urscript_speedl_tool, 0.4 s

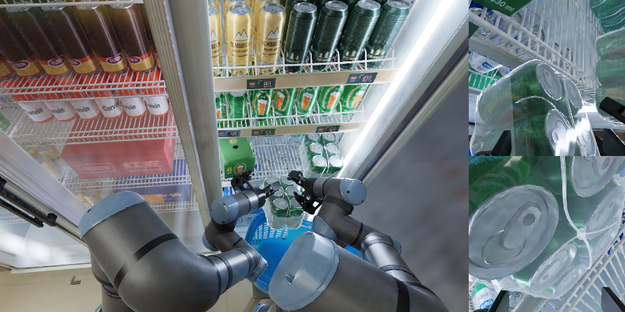R 249 864 499, -30 79 53, -69 -56 46, 88. L 149 853 462, 59 61 53, 64 -76 16, 87. Camera 890, 0 80 60, 100 0 0

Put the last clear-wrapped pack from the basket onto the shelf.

speedl(in_tool([0.004, -0.006, 0.007, 0.00, 0.00, 0.00]), a=5) # right
rq_move(1) # right
speedl(in_tool([-0.001, -0.008, 0.006, 0.00, 0.00, 0.00]), a=5) # left
rq_move(0) # left
